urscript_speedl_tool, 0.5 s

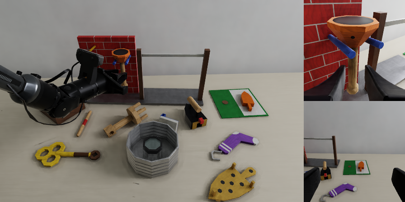R 279 217 185, -1 7 100, 100 0 1, 100. L -106 326 541, 54 20 82, 84 0 -55, 27. Camera 452, -1 62 78, 100 2 0

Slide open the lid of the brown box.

speedl(in_tool([0.000, 0.000, 0.000, 0.00, 0.00, 0.00]), a=5) # right
rq_move(0) # right
speedl(in_tool([-0.059, -0.134, -0.136, 0.59, -0.88, -0.29]), a=5) # left
rq_move(184) # left
